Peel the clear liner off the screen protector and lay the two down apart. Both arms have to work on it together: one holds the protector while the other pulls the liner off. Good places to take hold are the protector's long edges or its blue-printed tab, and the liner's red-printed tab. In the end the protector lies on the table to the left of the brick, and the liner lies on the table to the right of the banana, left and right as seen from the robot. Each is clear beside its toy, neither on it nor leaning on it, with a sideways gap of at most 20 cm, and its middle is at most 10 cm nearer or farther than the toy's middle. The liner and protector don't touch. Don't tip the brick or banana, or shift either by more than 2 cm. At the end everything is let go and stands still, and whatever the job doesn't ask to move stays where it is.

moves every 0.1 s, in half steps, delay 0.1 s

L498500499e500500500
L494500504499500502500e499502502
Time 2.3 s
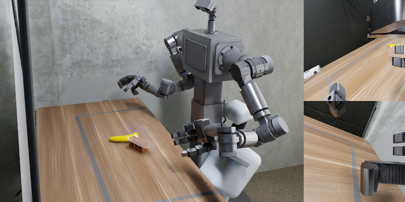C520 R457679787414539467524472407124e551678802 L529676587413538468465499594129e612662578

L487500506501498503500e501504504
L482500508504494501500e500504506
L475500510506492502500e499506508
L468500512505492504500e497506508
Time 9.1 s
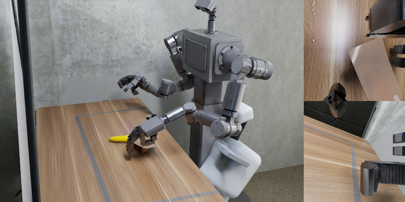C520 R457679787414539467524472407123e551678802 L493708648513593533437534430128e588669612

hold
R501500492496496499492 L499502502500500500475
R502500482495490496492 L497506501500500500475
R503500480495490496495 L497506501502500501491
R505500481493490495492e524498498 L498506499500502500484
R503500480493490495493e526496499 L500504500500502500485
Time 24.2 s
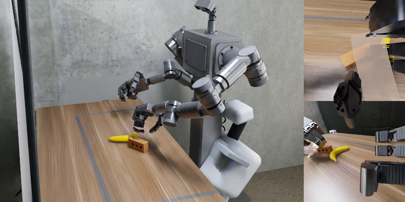C520 R463675750470527408560430460045e570674805 L491698666495591459416518550037e560628580

L500500500500500500505
L500500500500500500505
L498500499500500500505
L500500500500500500506
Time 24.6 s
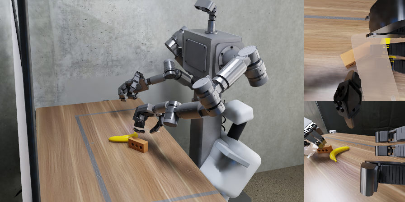C520 R463675750470527408560430460045e570674805 L491698666496591459416518551037e560628580

L497500501499500502506e499502502
L489498507502496505505e500508506
L478496513505490508500e498516510
L470496519509486512505e498522518
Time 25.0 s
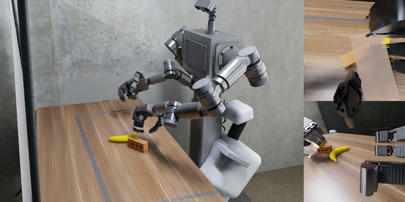C520 R463675750470527408560430460045e570674805 L489698667494592460414516549037e561629581

L458490521509484516505e498528523
L459488526514478516505e496530528
L453480524513476522505e497534533
L456478522515472523505e502540537
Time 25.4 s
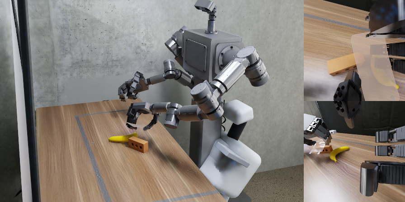C520 R463675750470527408560430460045e570674805 L481696671488593466407502537037e560635586

L457472519516470525505e505542540
L462468516519468524505e506544543
L469464510521468525505e510542544
L478462503522466523505e512542545
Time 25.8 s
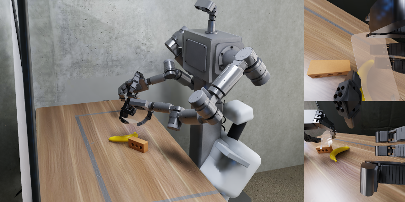C520 R463675750470527408560430460045e570674805 L471688674477594476403479511037e561645595

L485460495520466522505e513540545
L493462489520468522505e514536543
L499464485520468520505e514532543
L506468483519470518505e515530541
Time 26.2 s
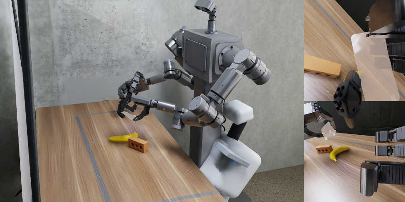C520 R463675750470527408560430460045e570674805 L469681672468593482407465486037e564652603

L511472481515472516506e516526538
L513476481514476514506e514520533
L514482484511480510505e511516527
L510486489508486507500e508512520
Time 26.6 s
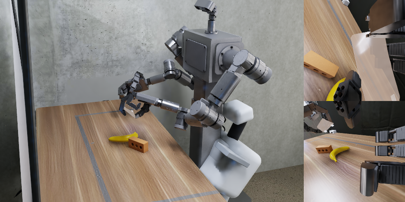C520 R463675750470527408560430460045e570674805 L472675668460591485417458463037e567657610

L506492494505492504505e504506512
L503496497501496503505e502502505
L502500501502500501505
L499500502502500501505
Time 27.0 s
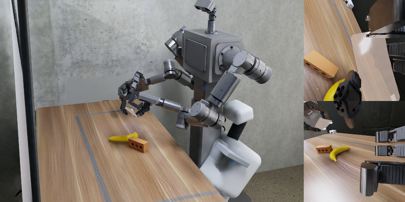C520 R463675750470527408560430460045e570674805 L472674667459590486420457459037e567658612

L500500500500500500505
L500500500500500500505
L500498500500500500505
L500498500500500500505
R501500485498496499500e494502498 L500500500500500500506
R502502448492488497500e480506491 L500500500500500500506
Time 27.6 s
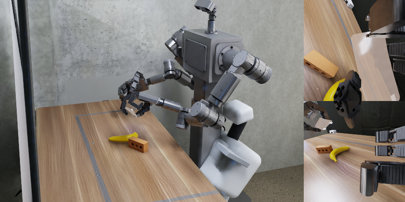C520 R463675749471526408560430461045e568674804 L472674667459590486420457459037e567658612

R506504402487478495500e459510483 L500500500500500500505
R512506368481470493500e444512478
R520508352480466491500e436512472
R525510354481466487500e430508470 L500500500500500500505
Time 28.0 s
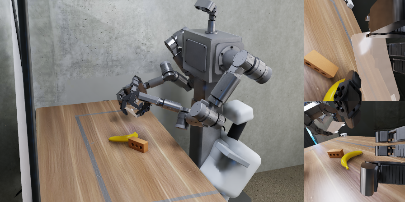C520 R466677723492516402562423482045e559676800 L472674667459590486420457459037e567658612

R527512373483468483500e434504472 L500500500500500500505
R526512392485472484500e439500474 L500500500500500500505
R523508419490480486500e452498480
R513504453495488492500e469498487
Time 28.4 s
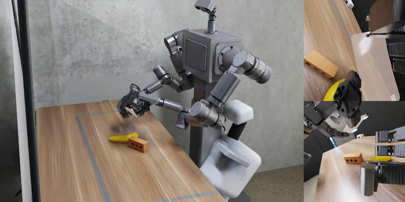C520 R471679700513505401554416503045e548677796 L472674667459590486420457459037e567658612

R504500484e489500496
hold
hold
hold
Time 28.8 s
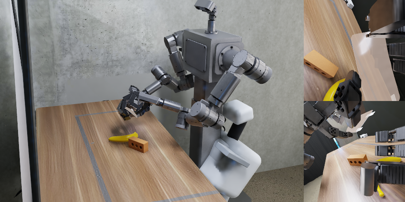C520 R471679698515503401553415505045e545677794 L472674667459590486420457459037e567658612

hold
R502498490500502500494
R502496482499504502494
R502496484
R503498486500502500496
R503496486498502499500e523492478
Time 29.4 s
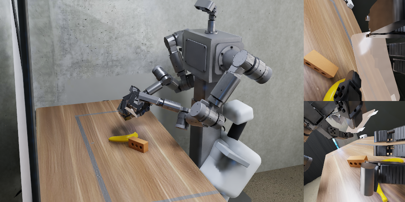C520 R472678695513503401554416504038e546676791 L472674667459590486420457459037e567658612

R501496485497502501500e525492477
R502498490
R502498490499502502500
R502498490
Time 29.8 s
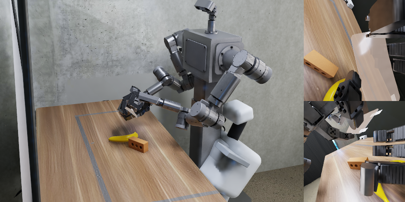C520 R472678692511502401554416504032e549675788 L472674667459590486420457459037e567658612

R502498490500502500500
R502498490
R501500492499502502500
R500500494
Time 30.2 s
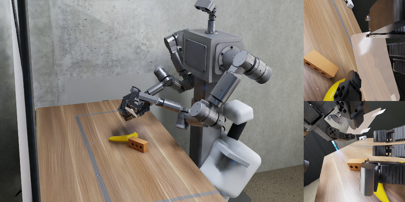C520 R472678690510502401555416504032e550674786 L472674667459590486420457459037e567658612

R500500494500500500493
R500498494500500500493
R500498494e508496490
R501500496e509496493
